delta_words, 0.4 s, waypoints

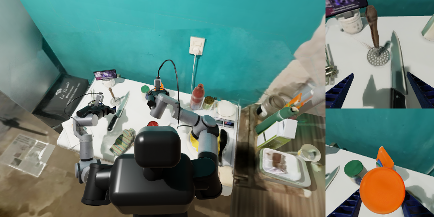R -29 966 692, -7 58 81, 100 0 8, 61. L -381 1066 646, 19 60 78, 97 1 -24, 103. Camera 1167, 0 87 50, 100 0 0

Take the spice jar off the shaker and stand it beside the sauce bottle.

R right 79 down 42 near 9 cw 20 close 40
